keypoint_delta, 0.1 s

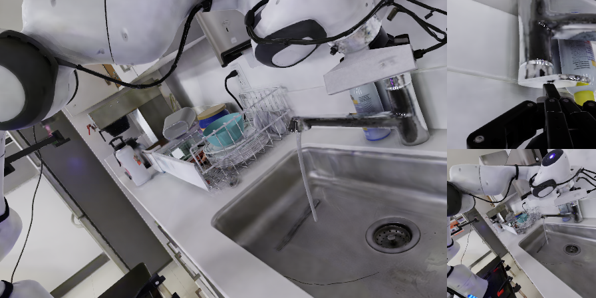R 273 211 628, 39 72 57, -83 1 56, 0. Camera 422, -17 31 93, 88 47 0

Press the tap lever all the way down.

R484513494501497504493497508
